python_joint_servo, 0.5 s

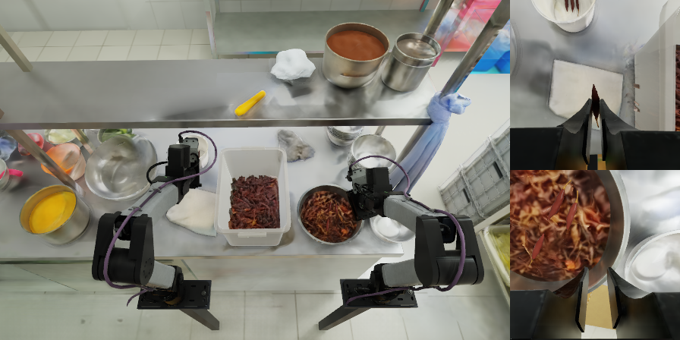R joints 1 80 31 -15 -5 -16, 259 -290 132, 44 9 -89, 30 -95 5, 23. L joints -6 82 43 -6 -3 -2, 360 268 211, 71 -3 -70, -5 -100 -1, 9. Camera -171 48 1087, 54 1 -84, 0 -100 -2
right.servo_j([0.025, 1.400, 0.547, -0.257, -0.084, -0.274])
right.gripper.move(0.023)
left.servo_j([-0.107, 1.436, 0.757, -0.100, -0.054, -0.037])
left.gripper.move(0.009)

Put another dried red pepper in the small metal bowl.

right.servo_j([0.180, 1.577, 0.680, -0.220, 0.093, 0.151])
right.gripper.move(0.024)
left.servo_j([0.004, 1.765, 0.913, 0.120, 0.058, 0.044])
left.gripper.move(0.006)
